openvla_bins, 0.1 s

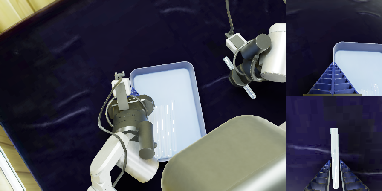R 286 -54 1145, -12 10 99, 84 -52 16, 24. L -32 -16 1112, -1 -59 81, 98 -18 -12, 2. Camera 1120, 0 -22 -98

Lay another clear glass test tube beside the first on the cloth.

128 128 128 128 128 128 61 128 128 128 128 128 128 0
